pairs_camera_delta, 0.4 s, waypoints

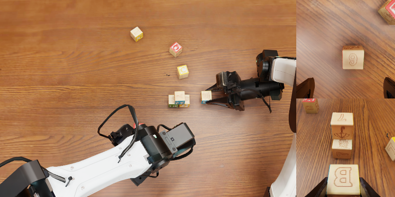R 181 -5 925, -87 18 45, -2 -94 33, 29. L -15 164 826, -11 24 96, 70 -67 25, 72. Camera 907, -2 -35 -94

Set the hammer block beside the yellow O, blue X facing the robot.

R: position x=-25 y=+6 z=+1 rotation rx=-1.9 ry=-2.2 rz=+1.4 grip=-13 | L: grip=+1
